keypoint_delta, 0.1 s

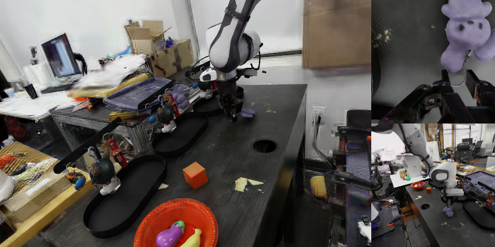R 90 425 778, 2 100 -2, 49 -3 -87, 29. Camera 449, -11 46 88, 97 22 0

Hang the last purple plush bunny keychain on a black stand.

R475498462514498482480501530
